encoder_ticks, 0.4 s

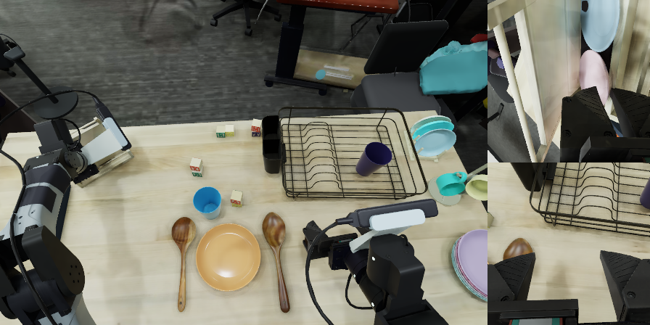R joints 9 47 39 -28 3 1, 301 -210 188, 80 9 -59, 11 -99 0, 81. L joints 18 133 110 -33 -8 79, 559 456 59, 49 30 -82, -70 -42 -57, 16. Camera 147 -1 777, 47 -3 -88, -6 -100 0
2151,2582,2490,1729,2079,2062,81,2251,3559,3296,1678,1962,2948,16

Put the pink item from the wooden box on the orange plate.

2151,2582,2490,1729,2079,2062,80,2251,3559,3296,1678,1963,2948,10
